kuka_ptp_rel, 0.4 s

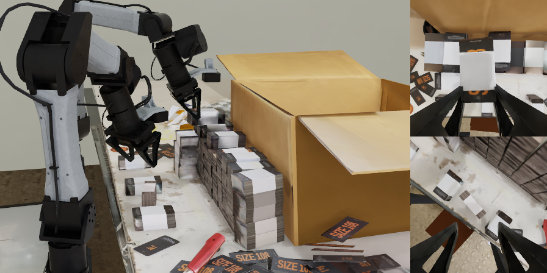R joints 66 84 63 -46 11 26, 165 -19 135, 32 26 -91, 62 -78 0, 69. L joints -31 90 82 -61 -12 -30, 326 159 196, 41 1 -91, 2 -100 0, 46. Camera 34 -1218 508, 22 94 -26, 97 -23 0

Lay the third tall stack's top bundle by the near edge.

R: GRIP(70.1)
L: PTP_REL {A1 -11.70, A2 -17.97, A3 -20.03, A4 -0.64, A5 -3.61, A6 -10.48}
L: GRIP(27.5)
